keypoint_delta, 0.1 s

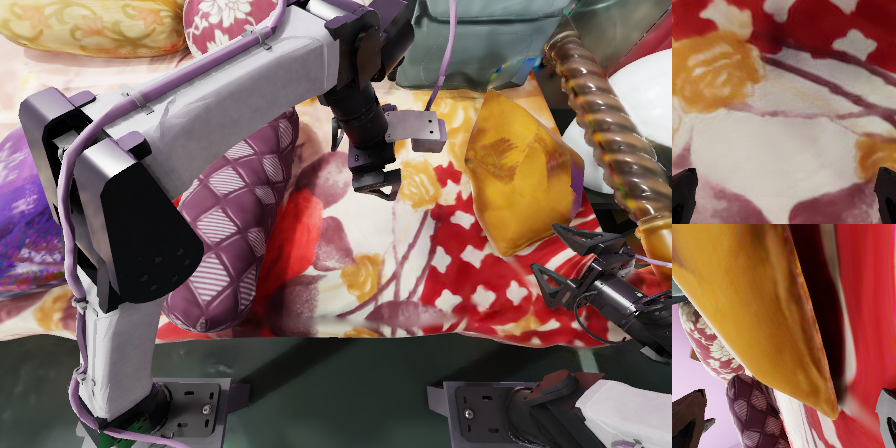R 370 486 188, -33 42 85, 2 90 -44, 90. L 82 392 291, 43 90 -6, -6 -4 -100, 90. Camera 648, -1 90 45, 100 1 0

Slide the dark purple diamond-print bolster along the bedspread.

R511508504510482505528496518 L492476503518493503519488504
